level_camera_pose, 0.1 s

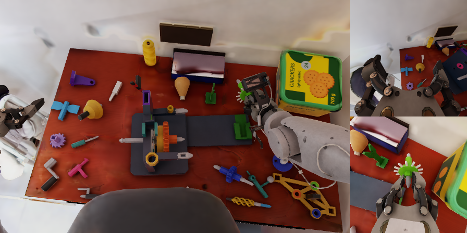R 245 776 373, -19 62 76, 94 -10 32, 18. L -372 558 284, 24 27 93, 97 3 -26, 121. Camera 852, 0 93 37, 100 0 0
R561694343481562576594490532018 L407639321524527593597503474121

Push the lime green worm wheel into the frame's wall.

R555686340472554579590486541000
